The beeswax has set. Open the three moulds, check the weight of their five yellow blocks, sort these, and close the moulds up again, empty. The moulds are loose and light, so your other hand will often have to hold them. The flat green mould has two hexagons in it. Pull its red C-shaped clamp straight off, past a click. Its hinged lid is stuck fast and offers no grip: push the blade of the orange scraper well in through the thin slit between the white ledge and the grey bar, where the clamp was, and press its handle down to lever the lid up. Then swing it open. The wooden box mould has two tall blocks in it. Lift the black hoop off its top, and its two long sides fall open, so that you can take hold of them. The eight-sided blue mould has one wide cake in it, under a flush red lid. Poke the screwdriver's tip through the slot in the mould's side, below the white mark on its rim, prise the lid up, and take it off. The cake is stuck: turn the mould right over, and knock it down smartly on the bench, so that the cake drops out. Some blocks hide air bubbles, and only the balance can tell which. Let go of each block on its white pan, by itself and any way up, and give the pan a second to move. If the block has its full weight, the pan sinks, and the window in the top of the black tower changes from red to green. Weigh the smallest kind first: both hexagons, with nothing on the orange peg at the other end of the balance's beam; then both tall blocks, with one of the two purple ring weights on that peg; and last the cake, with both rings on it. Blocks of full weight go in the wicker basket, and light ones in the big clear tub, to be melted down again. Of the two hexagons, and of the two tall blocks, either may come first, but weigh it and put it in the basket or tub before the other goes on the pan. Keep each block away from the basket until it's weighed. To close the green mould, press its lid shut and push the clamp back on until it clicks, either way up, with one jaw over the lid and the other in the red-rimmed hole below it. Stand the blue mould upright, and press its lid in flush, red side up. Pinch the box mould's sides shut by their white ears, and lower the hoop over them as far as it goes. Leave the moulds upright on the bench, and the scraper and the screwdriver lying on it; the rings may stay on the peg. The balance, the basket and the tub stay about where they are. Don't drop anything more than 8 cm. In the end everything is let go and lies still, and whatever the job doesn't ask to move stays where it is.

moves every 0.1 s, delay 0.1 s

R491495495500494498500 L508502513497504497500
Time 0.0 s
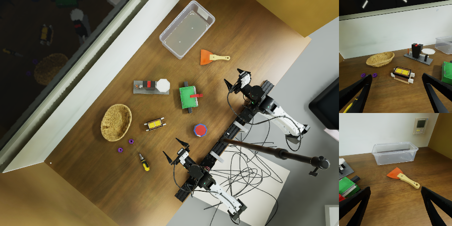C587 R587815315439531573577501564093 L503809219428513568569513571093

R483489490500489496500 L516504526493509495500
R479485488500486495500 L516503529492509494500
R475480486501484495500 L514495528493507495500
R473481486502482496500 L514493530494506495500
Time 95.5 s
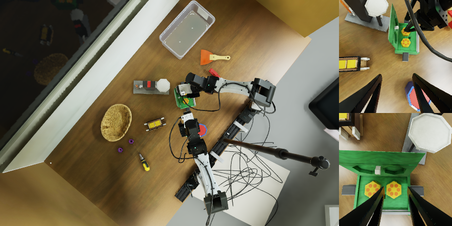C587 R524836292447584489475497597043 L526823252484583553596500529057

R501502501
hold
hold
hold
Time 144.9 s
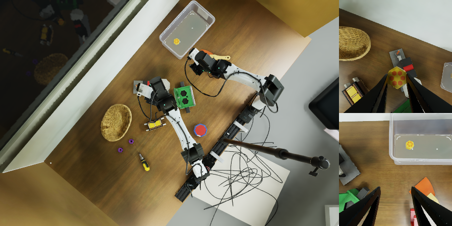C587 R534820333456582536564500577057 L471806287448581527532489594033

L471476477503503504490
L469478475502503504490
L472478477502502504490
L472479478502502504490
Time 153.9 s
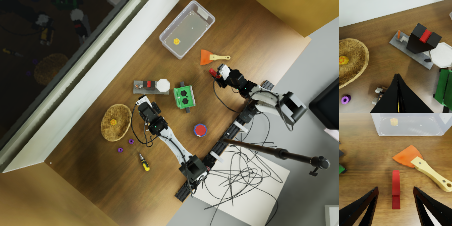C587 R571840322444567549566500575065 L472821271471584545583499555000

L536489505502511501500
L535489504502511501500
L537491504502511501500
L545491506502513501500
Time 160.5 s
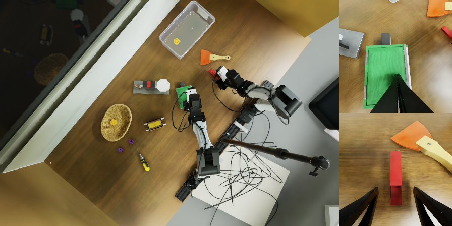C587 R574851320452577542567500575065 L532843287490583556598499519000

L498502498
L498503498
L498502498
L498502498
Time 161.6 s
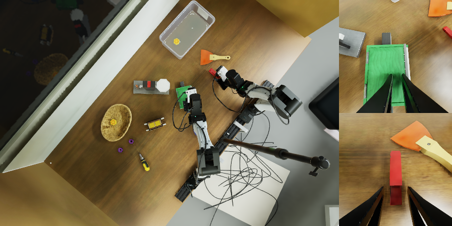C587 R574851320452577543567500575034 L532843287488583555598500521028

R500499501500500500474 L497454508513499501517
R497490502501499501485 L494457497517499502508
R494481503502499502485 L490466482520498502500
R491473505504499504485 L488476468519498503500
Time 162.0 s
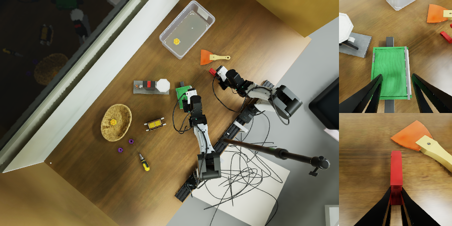C587 R575851320453577542567500575016 L531838286486580558597501522055

R490474507505499505490 L491478475515499502500
R494479505503499504490 L500490482510501501500
R498484502 L506501488507504501500
R498483502 L510512485504505500500
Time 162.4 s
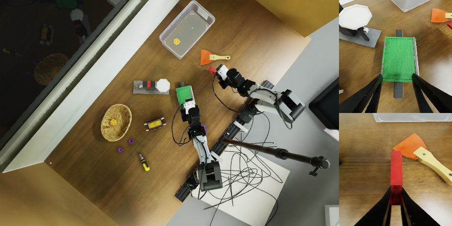C587 R573844320450575544566500575016 L528840274481574565596501527055

R496484503 L509505490504505500500
R493485496502492502490 L507496499505504500500
R492487488502485501490 L506489506506504500500
R492497480500478499490 L505486508506504500500
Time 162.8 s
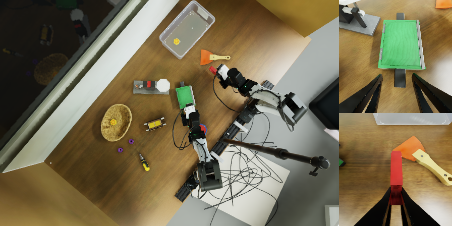C587 R573841320450575543565500576016 L529846268481575563596501527055

R492507474499473498490 L504486508506504500500
R490510472498470498490 L504486508506504500500
R490511471498469498490 L504486508506504500500
R489508473499469499490 L504486508506504500500
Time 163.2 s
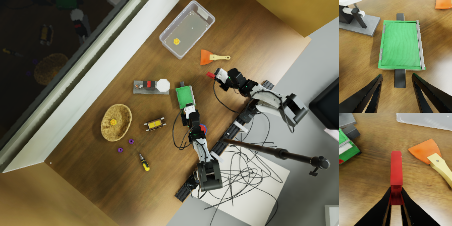C587 R571842313443576530545499589016 L529846268481575563596501527055

R486502477501470501490 L504487508506503500500
R485499475501469502490 L504489506505503500500
R484498475501470503490 L503491504504502499500
R487497480500477503490 L502494501
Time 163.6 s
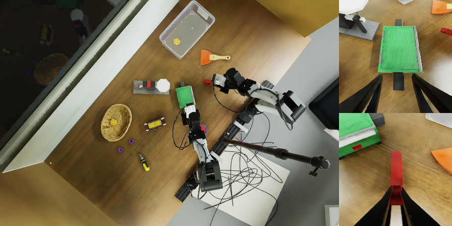C587 R569845307439578515522499598016 L529844270482573566597501526055

R489498480500478503490 L501497500
R489498480500479503490
R490498480500479503490
R492498484499483503490
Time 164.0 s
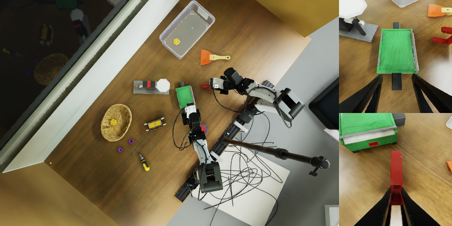C587 R567845302437578501500498600016 L530842270484572568597500524055

R494498487499485503490
R496500487499486502490
R497501487499487502490
R497501487499487502490
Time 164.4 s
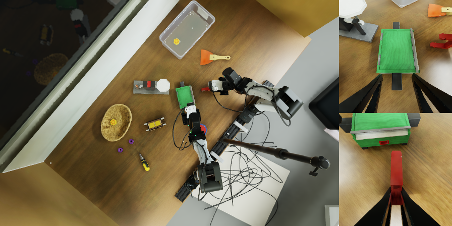C587 R566846299438578494489498599016 L530843270484572568597500524055

R497501487498487502490
R497500489498489502490
R496498492499492503490
R496496494499494503490
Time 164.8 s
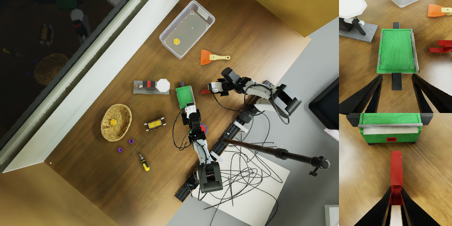C587 R567848297439579489480499598016 L530842270484572568597500524055

R497496494498495503490
R497496494498496503490
R497497495498496503490
R498498496498497502490
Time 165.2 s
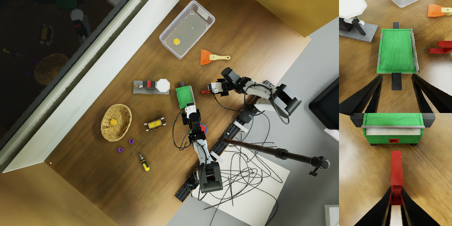C587 R566847296439578487477498597016 L530842270484572568597500524055

R498498497
R499499499
hold
hold
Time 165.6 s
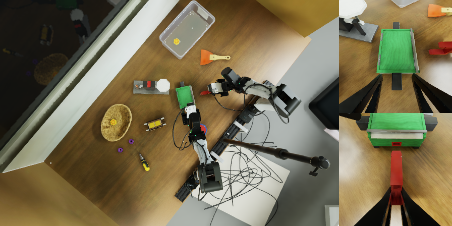C587 R566847295438577484475499597015 L530842270484572568597500524055

hold
hold
R493500499 L503507500497501500500
R488500498 L504513499495502500500
R485499498 L504516499494502500500
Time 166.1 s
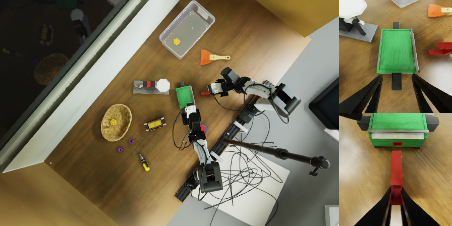C587 R565847295438577483474500597015 L530842270484572568597500524055

R490500501500503499490 L505516499494502500500
R491500502500504499490 L504515499494502500500
R491501502500504499490 L504513500495502500500
R490500502500503499490 L503514500495502500500
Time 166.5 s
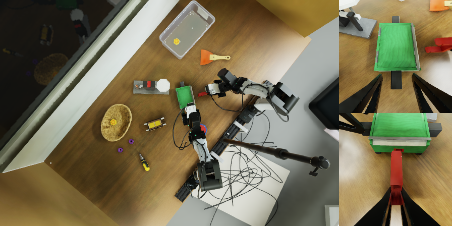C587 R561847293438576482473501596015 L530846269484574565597500523055

R491500502500503499490 L503514500495502500500
R491500502501503499490 L503514500495502500500
R491500502501503500490 L503513500495502500500
R494501503501503499490 L503510501496501500500
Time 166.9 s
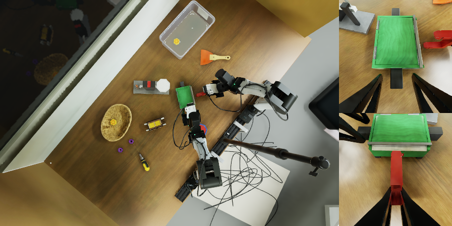C587 R559846293438576481473502596015 L530848269485576563597500523055

R497501503501503499490 L503507502497501500500
R498501503501503499490 L502505502
R499501503501503499490 L502505502
R499501503501503500490 L502505503498502500460
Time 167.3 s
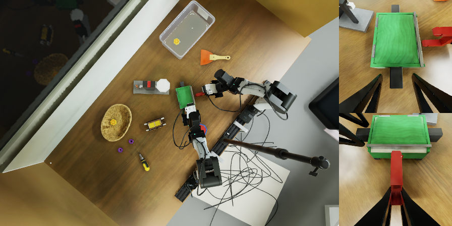C587 R558847293438576481474502596015 L531849268485577562597500523055

R499500503 L502505502498502500460
R500501502 L502503503498501500466
R501502501 L501502503499501501478
L501502502499501501478
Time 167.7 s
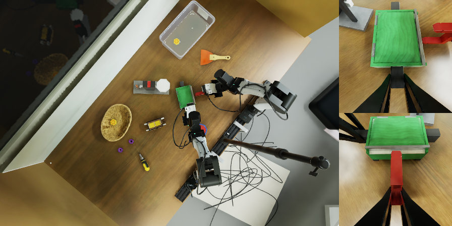C587 R557846293437576483476501597015 L531850268485578561597500523022

L501502500499501500478
R501501499 L501502499
R501501498 L501502499
R501501499
R502501499
R502501499
R502501499 L500501499
R502501499 L500501499
R502501499 L500501499
R502501499 L501501498
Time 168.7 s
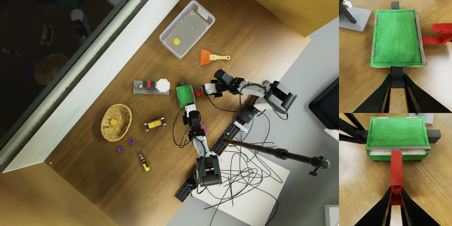C587 R557846294437576484476501597015 L531850269485578561597501522022

L500501498
L500501498
L501501499
L500501499
R497499501500499500490 L501505496498500500490
R496499502 L502508493497501500490
R494499503501499499490 L503509492496501499490
R493499504 L503511490495501499490
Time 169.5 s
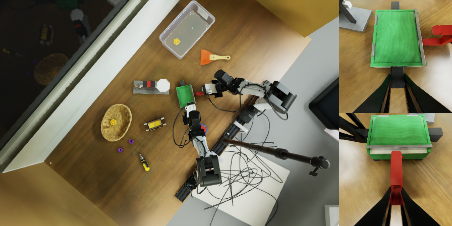C587 R557847293438577484476501597015 L531850269485578561597501522022

R492497505 L504511490495501499490
R489496504 L504511490495501499490
R487496503 L503511490495501499490
R486496502 L503511490495501499490
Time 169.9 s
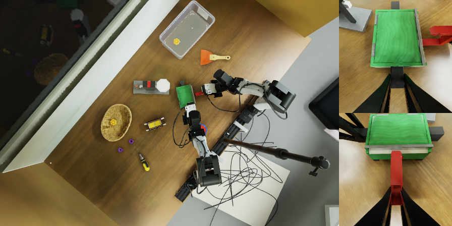C587 R557847293439577483476502597015 L531850269486578561597501522022

R488496503 L503511491495501499490
R489495505 L503511491495501499490
R491495505 L503511491496501499490
R491495505 L503511491496501499490
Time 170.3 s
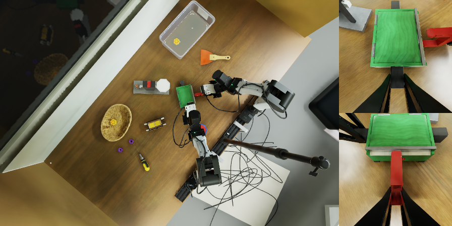C587 R556848293439578483475502597015 L531850269486579560597501522022

R491495505 L503511491496501499490
R491495505 L503511491496501499490
R493496504 L503511491496501499490
R494496503 L503510491496501499490
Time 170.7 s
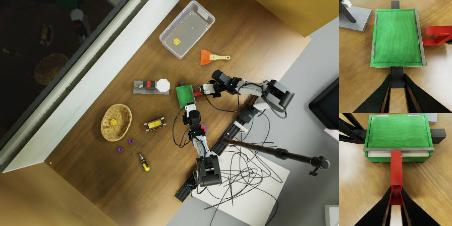C587 R555848293439578483475501597015 L531850269486579560597501522022

R494496502 L503511491496501499490
R494495502 L503510491496501499490
R495496502 L503511491496501499490
R495496502 L504510491496501499490
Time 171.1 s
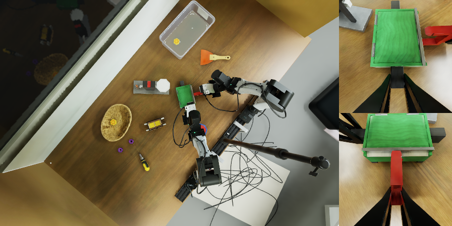C587 R555848293440578484475501597015 L531850269485579560597500523022

R496496501 L504510491496502499490
R496496501 L504511491496502499490
R497496501 L504510491496502499490
R497496501 L504510491496502499490
R497496501 L504510491496502499490
R497496501 L504510491496502499490
R497497501 L505510491496502499490
R498497500 L505510491496502499490
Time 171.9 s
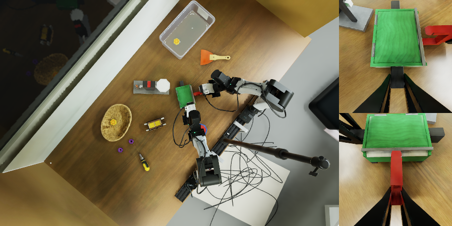C587 R554848294440578484475501597015 L530850269485579560597500524022

R498497500 L505510491496502500490
R499498500 L505510492496503499490
R499498500 L505510491496503499490
L505510492496503499490
L505510492496503499490
L505510492496503499490
R502500498 L505510492496503499490
R504503498 L505510491496503499490
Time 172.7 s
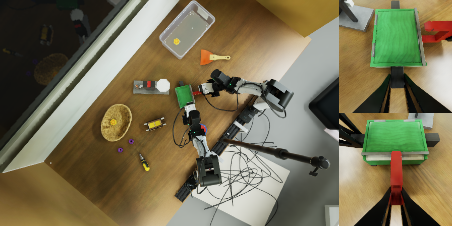C587 R553846294438577484475500597016 L530850269484579560597501524022

R504503498 L505510491496503499490
R498502497 L511518485493505497490
R492502496 L516525479490507496490
R487502495 L517524479490507495490
R483501495498499499490 L518523480490508495490
R482501496 L518523480490508495490
